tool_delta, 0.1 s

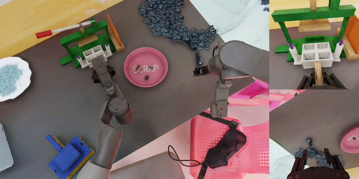R 194 723 299, -1 96 28, -100 1 -7, 39. L -181 814 374, -38 42 82, 91 0 42, 15. Camera 855, -5 95 32, 100 6 0

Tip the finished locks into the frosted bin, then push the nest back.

R500500500500500500501 L509499520500500499485
